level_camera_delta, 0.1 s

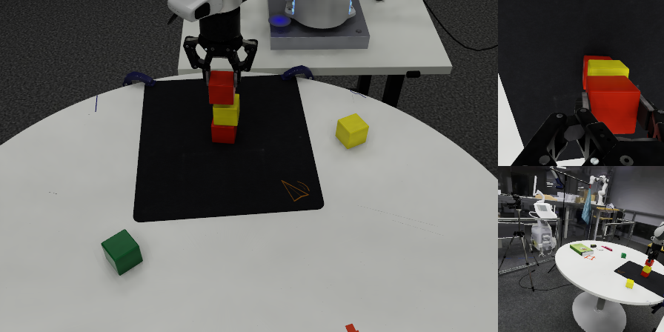R -55 661 848, -1 100 0, 100 1 -9, 50. Camera 810, 0 73 68, 100 0 0

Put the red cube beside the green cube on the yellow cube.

R504512497500500500460
